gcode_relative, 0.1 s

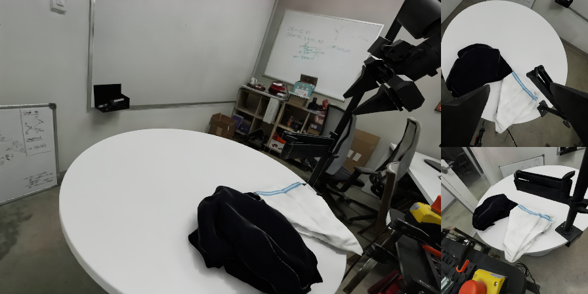R 413 -105 391, 55 1 -83, 41 -87 27, 86. Camera 392 473 403, 44 -81 -38, -78 -56 28

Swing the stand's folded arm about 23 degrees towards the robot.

G91 G1 X2.5 Y-3.5 Z-3.1 A-0.7 B0.6 C0.8 S86.0
